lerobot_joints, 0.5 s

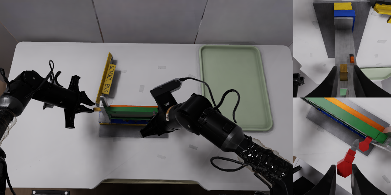R joints 48 89 -73 4 58 16, 236 -32 227, 17 31 -94, 52 -83 -18, 17. L joints 0 95 -59 -40 63 -70, 299 181 165, 3 -57 -82, 100 0 4, 18. Camera 32 2 929, 37 0 -93, 2 -100 1
{"right_j1.pos": 47.9, "right_j2.pos": 89.0, "right_j3.pos": -72.5, "right_j4.pos": 3.7, "right_j5.pos": 57.6, "right_j6.pos": 15.6, "right_grip.pos": 17, "left_j1.pos": -0.4, "left_j2.pos": 94.8, "left_j3.pos": -59.1, "left_j4.pos": -39.7, "left_j5.pos": 62.6, "left_j6.pos": -69.8, "left_grip.pos": 18}

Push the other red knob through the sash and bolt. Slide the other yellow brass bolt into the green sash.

{"right_j1.pos": 47.9, "right_j2.pos": 89.0, "right_j3.pos": -72.5, "right_j4.pos": 3.7, "right_j5.pos": 57.6, "right_j6.pos": 15.6, "right_grip.pos": 0, "left_j1.pos": 9.8, "left_j2.pos": 94.4, "left_j3.pos": -49.5, "left_j4.pos": -53.1, "left_j5.pos": 62.1, "left_j6.pos": -44.4, "left_grip.pos": 0}
